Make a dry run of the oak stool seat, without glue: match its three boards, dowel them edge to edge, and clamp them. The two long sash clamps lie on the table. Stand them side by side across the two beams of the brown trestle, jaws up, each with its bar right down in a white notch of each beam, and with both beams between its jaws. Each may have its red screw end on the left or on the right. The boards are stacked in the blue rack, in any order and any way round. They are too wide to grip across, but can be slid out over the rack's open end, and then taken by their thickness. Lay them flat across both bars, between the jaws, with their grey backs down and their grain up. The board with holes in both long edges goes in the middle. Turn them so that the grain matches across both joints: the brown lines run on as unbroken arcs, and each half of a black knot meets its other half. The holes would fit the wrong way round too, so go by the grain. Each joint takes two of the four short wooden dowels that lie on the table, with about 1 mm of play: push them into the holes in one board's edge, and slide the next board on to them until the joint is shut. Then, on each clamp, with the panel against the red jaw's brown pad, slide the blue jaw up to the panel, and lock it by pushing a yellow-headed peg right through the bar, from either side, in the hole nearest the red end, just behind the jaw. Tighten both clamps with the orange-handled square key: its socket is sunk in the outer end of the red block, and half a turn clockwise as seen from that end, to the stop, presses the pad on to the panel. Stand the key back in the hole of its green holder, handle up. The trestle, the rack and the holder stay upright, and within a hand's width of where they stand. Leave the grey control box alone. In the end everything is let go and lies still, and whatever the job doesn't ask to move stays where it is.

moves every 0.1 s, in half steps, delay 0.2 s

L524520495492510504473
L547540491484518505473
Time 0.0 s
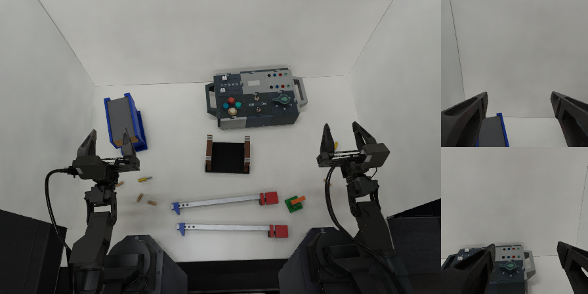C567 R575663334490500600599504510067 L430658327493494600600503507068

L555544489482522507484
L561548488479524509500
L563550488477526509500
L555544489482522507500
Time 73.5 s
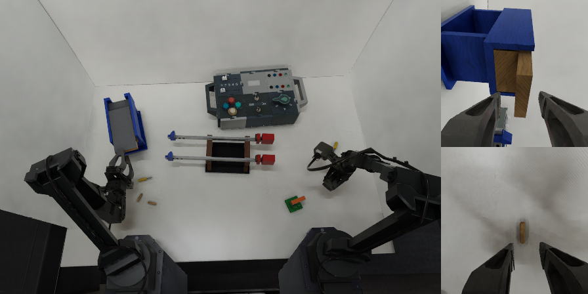C567 R599750322499600501571500570027 L417724340497506600499400506040

R496522496 L503500520
R498520496 L503500520504500500500
R498518498 L505502518
R498516498 L505502518504502500500
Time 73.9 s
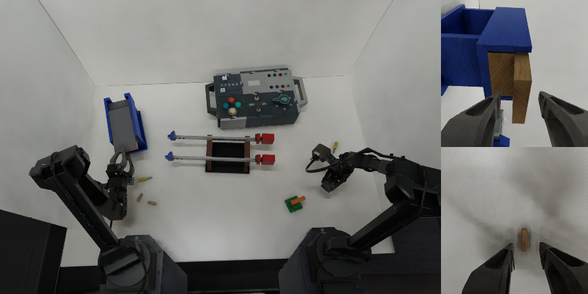C567 R599753322499600500571501571027 L417724342496502600500400502040

R498518498 L505502518
R498516498 L503502518504502498500
R498510498 L505502512
R498504498 L504502508
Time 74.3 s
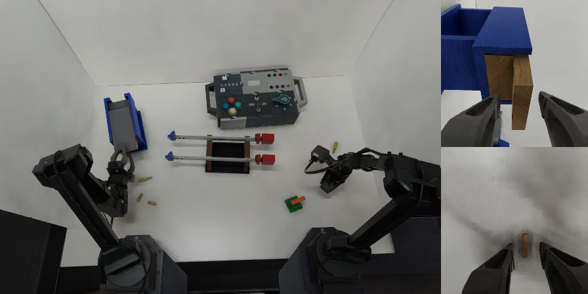C567 R599757322499600500571501571027 L417724345496500600501400500040

L504500506
L504500506
L506502504
L506502504
R496500498 L504500504
R496500496
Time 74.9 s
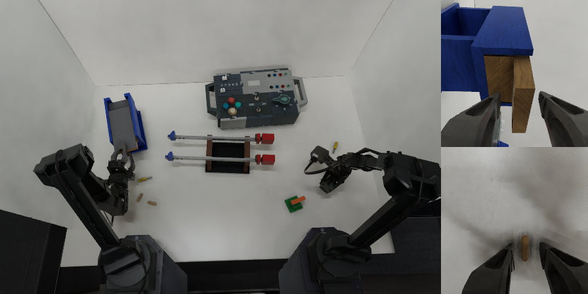C567 R599757322499600500571500571027 L417724345497500600500400500040

R498500496
hold
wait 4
L500500500500498500460
L500502498500498500460
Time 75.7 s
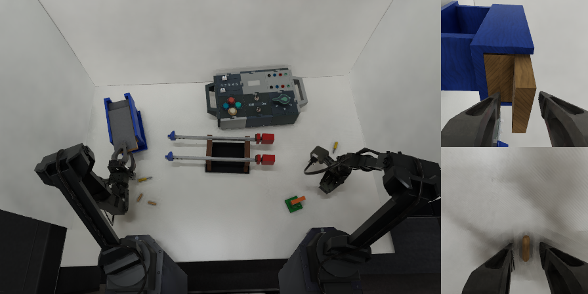C567 R599757322499600500571500571027 L417724346497499600500400499040

L500502500500500500475
L500500500500500500486
L500502498498500500486
L498502498498500500486
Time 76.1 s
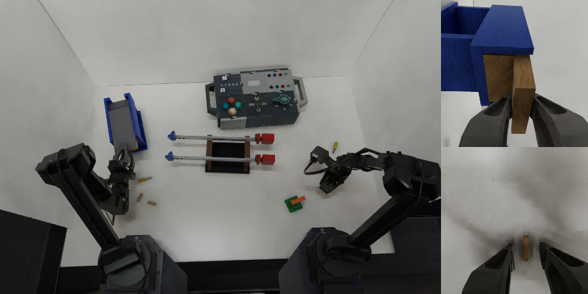C567 R599757322499600500571501571027 L417724346496499600500400499016

R502498500 L500472500
R504498494 L500448500
R506500494 L500436498
R506500496 L500456496
R506500498 L498466494
R508500498 L498466496
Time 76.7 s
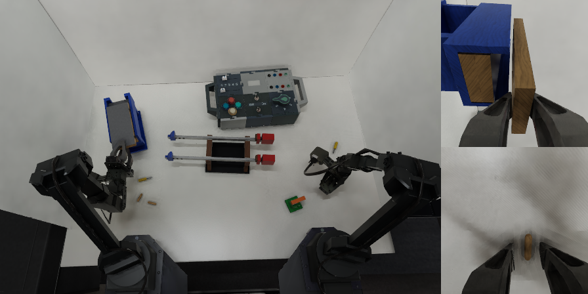C567 R598757321499600500570501571027 L417717346497500600500400500016

R508500496 L498464496
R508498498 L500470496
R506498498 L500474496
R504500498 L500478498
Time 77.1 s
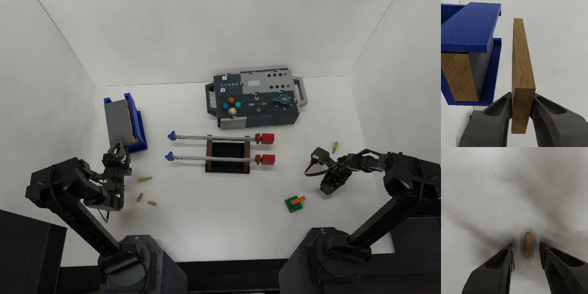C567 R599757321499600500570501571027 L417711346497500600500400500016

R504500498 L498478498
R506500498 L498478496
R504500498 L498478496
L498484496
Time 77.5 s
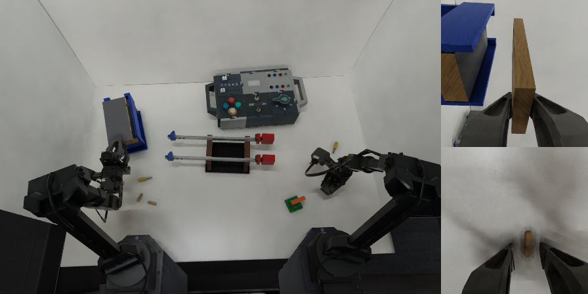C567 R599757320499600500570501571027 L417708346497500600500400500016

L500492498
L500496498
L498496498
L498496498
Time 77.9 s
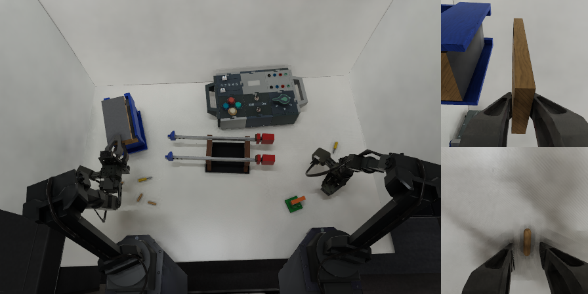C567 R600757320499600500570501571027 L417707346497500600500400500016

L498494498
hold
hold
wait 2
R500500500500500500473 L500500500500500542490
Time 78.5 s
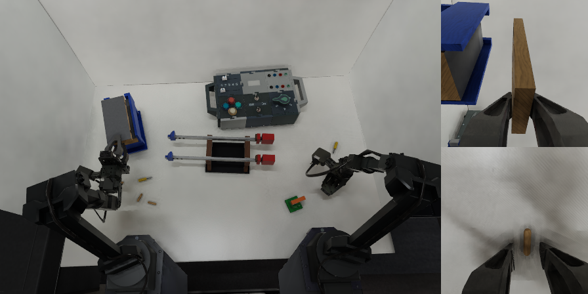C567 R600757320499600500570500571027 L417706346497500600500400500016

R500500500500500500473 L500502500497500582490
R500500500500500500487 L500500500498500604490
R500500500500500500494 L498500500498498608490
R500500500500500500494 L498500500498498610490
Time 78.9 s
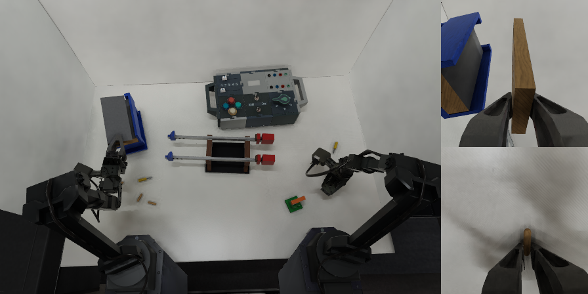C567 R600757320499600500570500571006 L418707346497500600541409501016

R500500500500500500494 L500500500498500608490
R500470500 L502498500498500608490
R500440500 L500498500498500608490
R500452500 L502500500498500568490
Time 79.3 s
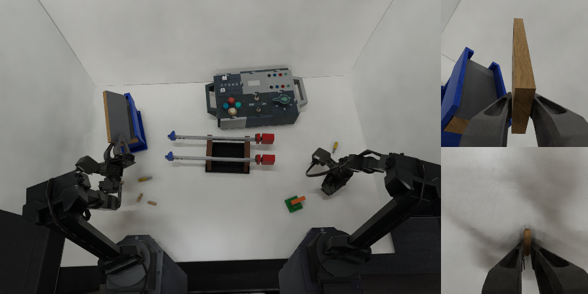C567 R600756320499600500570500571006 L417707346497500600587450502016

R500478500500542500494 L500502500498500566490
R500496500500582500494 L502502500497500586490
R500498502500604500494 L502500500496500604490
R500500502500606502494 L502502500496500606490
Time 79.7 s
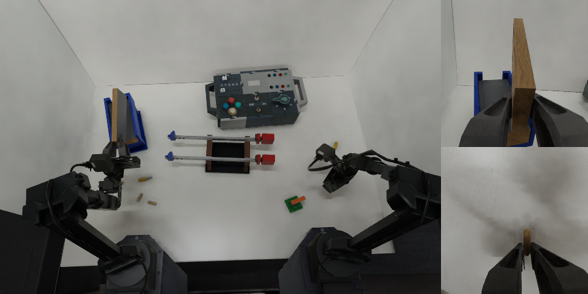C567 R600750320500600500586500552006 L417707346497499600599512503016

R500500502500608502494 L500500500498500606490
R502500504500608500494 L502500500498500606490
R502500504500596500494 L530504496498498570490
R502498506502580500494 L561510492498496534490
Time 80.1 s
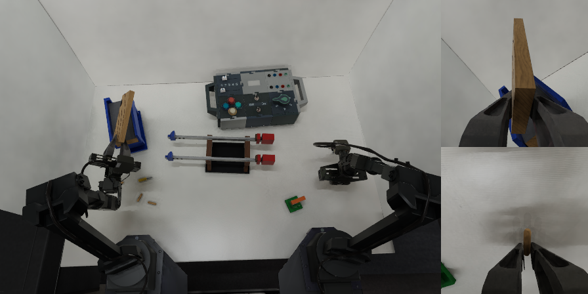C567 R599750319499600500600501493006 L416706346497500600573568502016

R502500506502574500494 L585510489497498516490
R502500506502546500494 L560510494498498508490
R502500504500546500494 L555512491498496506490
R502500504500560500494 L557512487498492508490
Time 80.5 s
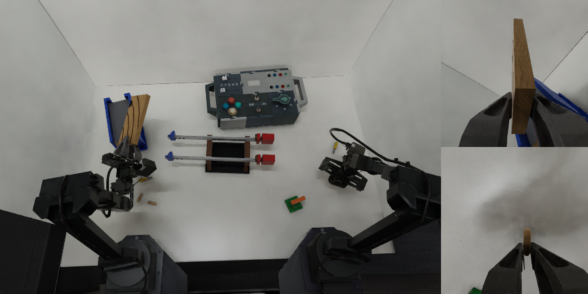C567 R599750319500600500583500445006 L426706345497499600553585502016

R502500504500570500494 L577514487497496510490
R479484511502550500494 L585514485495498512490
R455470515502528500494 L579512485497494514490
R437460518502516500494 L579514485497494512490
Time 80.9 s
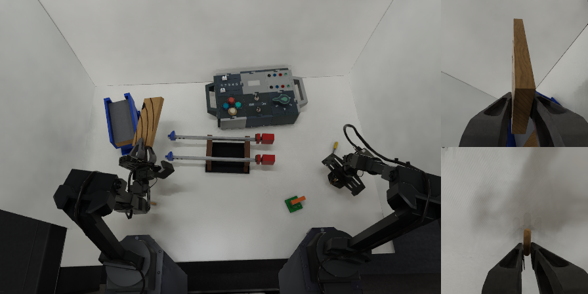C567 R598749319500600500554500416006 L439708343493500600546589503016

R429460518500512500494 L581512489497494512490
R431458520500512500494 L583510491499494512490
R432458524502512500494 L585512491497494510490
R457470521502508500494 L558508495500496504490
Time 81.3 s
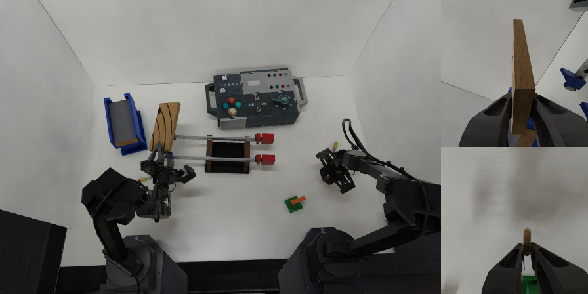C567 R587743320499600499544499410006 L453710340490501599536593503016

R457470521502508500494 L558508495500496504490
R449464523502512498494 L564508494499494510490
R434456526502512500494 L587510489497496510490
R451468521 L569508492
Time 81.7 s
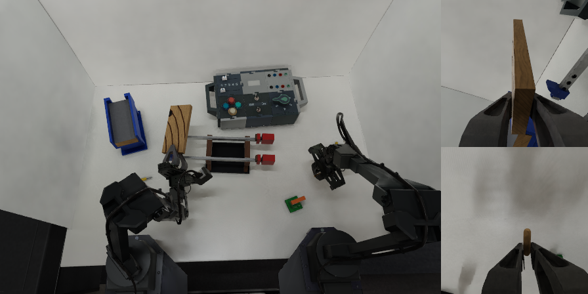C567 R580738322499600499538499407006 L461711338486501599531595503016

R453468521502508500494 L565508492500498504490
R447464523502512500494 L569508492500496508490
R432458526502512500494 L587508487499496510490
R451470519502508500494 L569504490
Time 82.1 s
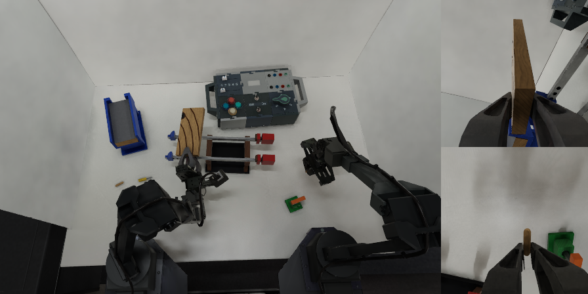C567 R571733324499600498531499405006 L473712337484502599524597502016

R451468521504508500494 L567506490500498504490
R444462525504512500494 L573506492500496508490
R432454526502512500494 L589508487499498510490
R451466519502506500494 L569504490
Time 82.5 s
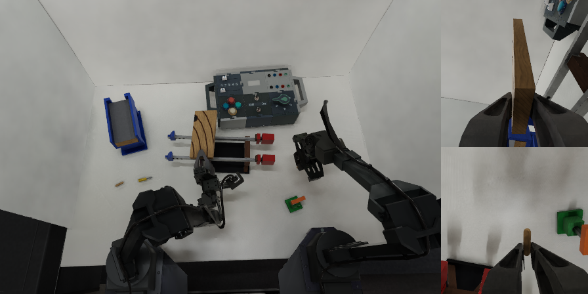C567 R562727327499600499524499403006 L484713335481502598517599501016

R451468517502508500494 L569504488502500504490
R443464523502512500494 L575504490502496506490
R428458524502512500494 L591504487502496508490
R449472517500506498494 L571502486
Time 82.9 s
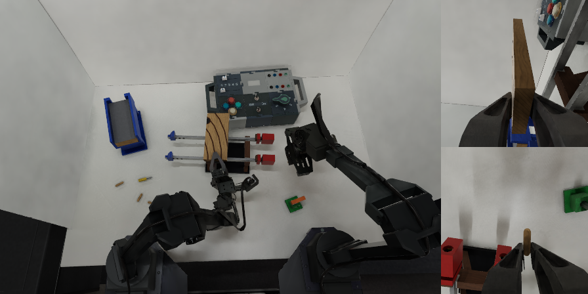C567 R554721329499600499517499401006 L495715334479501598509600501016

R447472517500508498494 L563504488500500502490
R441466521502512500494 L563508490500498504490
R435464520502512500494 L569512490502500504490
R451472517502508500494 L555506489
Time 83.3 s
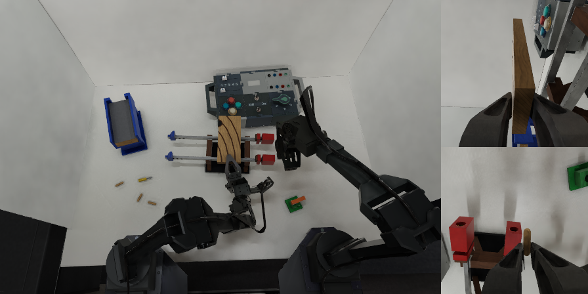C567 R543715332499600499508499400006 L507717332476501597501600500016

R459478516500506498494 L539508492
R461478516500506498494 L528512496502502496490
R461480514500506500494 L524512497
R465482512 L524508495
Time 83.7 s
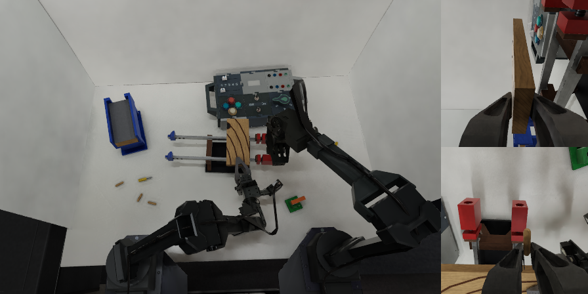C567 R537711333499600499503499400006 L512719331476500597499600500016

R471484510502504500494 L522506495
R475486511 L520504495
R475488511502502500494 L520502495
R477490511502502498494 L520500495502502494490
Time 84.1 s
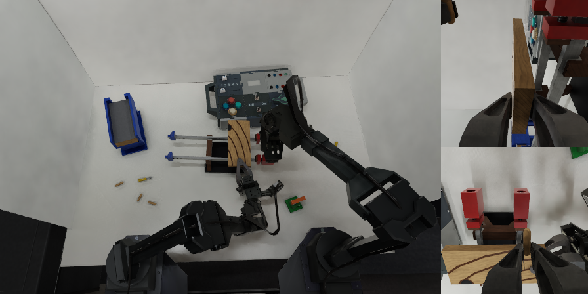C567 R532708334499600499500499400006 L513722331476500597498600500016

R477490509502504498494 L522500495502502494490
R479490509 L520500495
R484492507 L518498495502502494490
R488496507 L516494495502502494490
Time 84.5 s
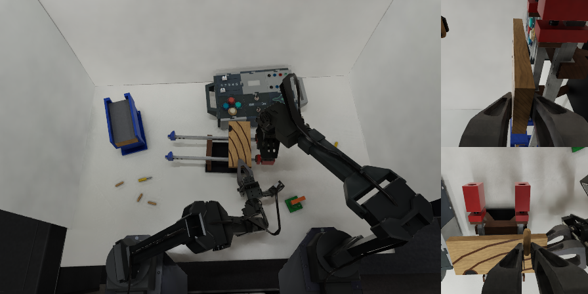C567 R530707335499600499498499400006 L514724331475500597498600499016

R492498508 L516492495502504494490
R492498506 L516492495502504494490
R492496506 L516492495502504494490
R492496506 L516492499502504494490
R494498506 L510494501
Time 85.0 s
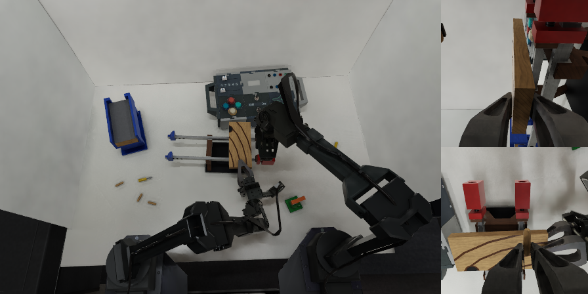C567 R529706335500600500498500400006 L515724330475500597498600500016

R496500504 L506496500
hold
hold
hold
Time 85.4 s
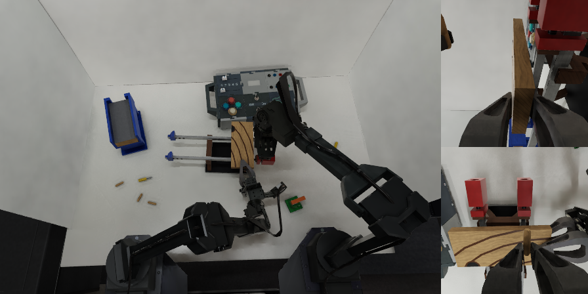C567 R528706336500600500498500400006 L516724330476500597500600500016

R470504496 L502508500
R440510492 L502516498
R426512490 L504522498
R425516488 L504526498
R424518490498500500494 L502526498498502504490
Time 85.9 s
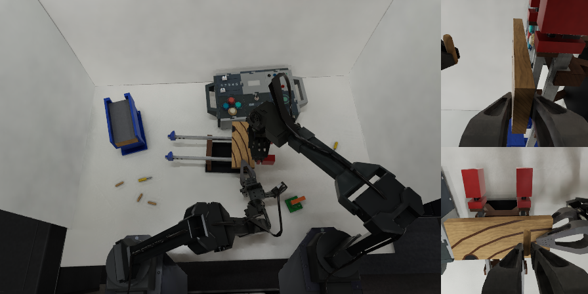C567 R520708335500600500498500400006 L517725330477499597501600501016

R432516492 L500524498
R436526490 L502522498
R436532490 L504522498
R448528491 L504520498
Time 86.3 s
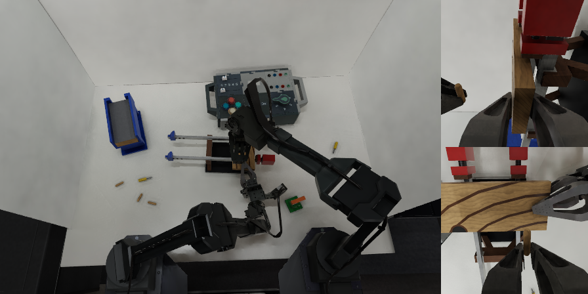C567 R508711333501600499497499400006 L517728330477500597500600500016

R462530494 L502512498
R474534496 L500508498
R480534497 L498508500
R486522497 L498508500
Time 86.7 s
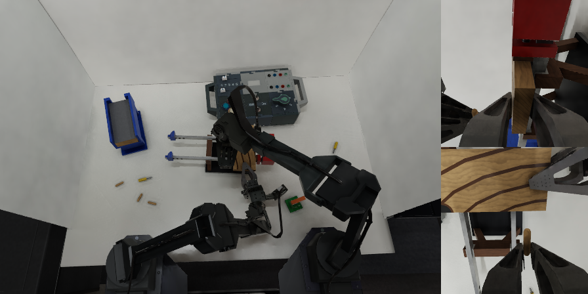C567 R501718332501600499498499400006 L518729330478500597500600500016

R494520498 L498506500
R498520498 L498506500
R502520496 L498504500
R506520494
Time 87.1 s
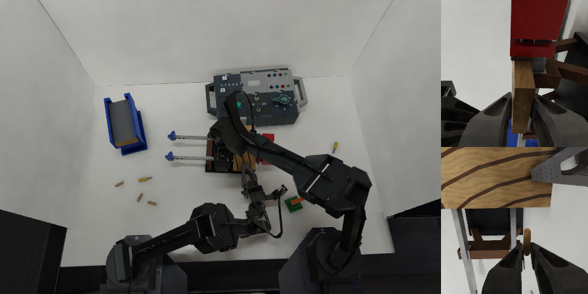C567 R498722332500600500498500400006 L518730330478500597499600500016

R508520494
R508520494
R508522494
R508516496
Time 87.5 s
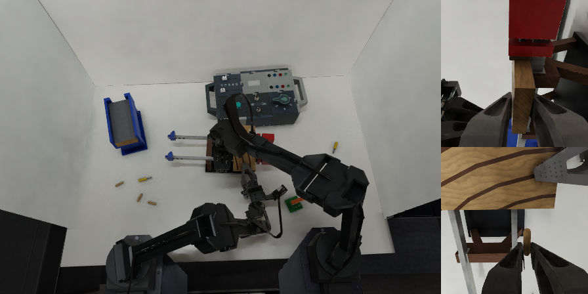C567 R498725332500600500498500400006 L518730330478500597499600500016

R508508496
R508504496
R508504496
R508504496
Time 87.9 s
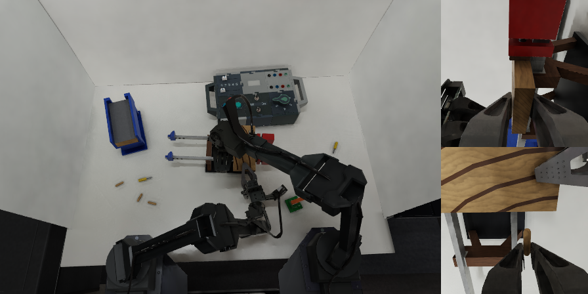C567 R498726332500600500498500400006 L518730330478500597499600500016

R508504496
R506500498
R504500498
hold
hold
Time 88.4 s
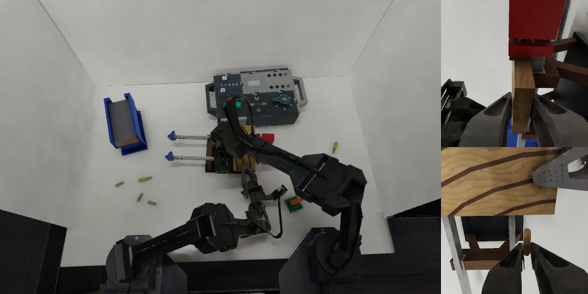C567 R499727331501600499498499400006 L518730330478500597499600500016

hold
hold
hold
hold
R500496502
hold
hold
R498496500
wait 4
R504508502
R506518502
R506518502
R506520502
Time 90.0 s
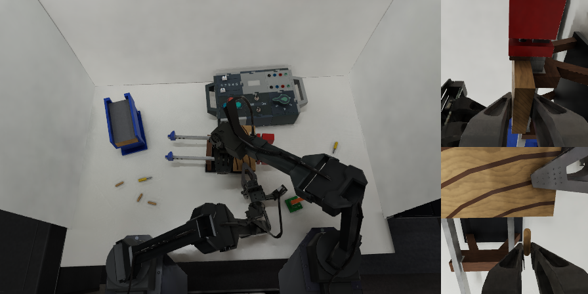C567 R499727331500600499497499400006 L518730330478500597499600500016

R510522501
R508520500
R508516500
R506514500
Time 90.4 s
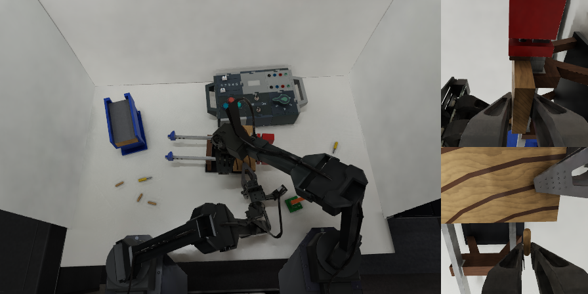C567 R500729332500600500497500400006 L518730330478500597499600500016

R506514498
R506512498
R506510498
R506510498
